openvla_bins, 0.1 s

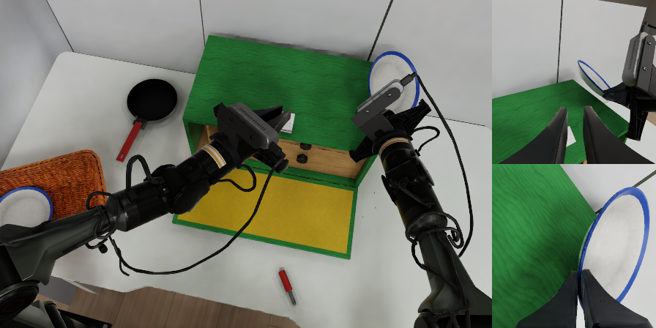R 266 -101 863, 6 -59 81, 70 -56 -45, 3. L 58 -84 745, 75 -55 37, 66 62 -42, 12. Camera 990, 0 -42 -91

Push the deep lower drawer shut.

120 126 125 131 123 127 0 121 126 131 128 125 125 53
